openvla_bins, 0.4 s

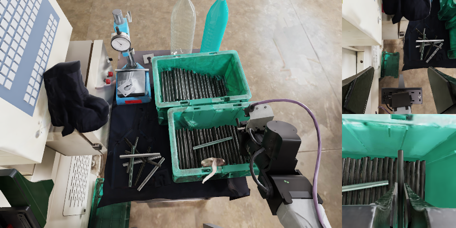R 223 64 619, -5 -47 88, 99 -15 -3, 10. L -246 115 318, -4 -47 88, 100 -4 2, 87. Camera 706, 0 -44 -90

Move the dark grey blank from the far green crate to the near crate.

128 134 140 116 128 128 0 128 128 128 128 128 128 255
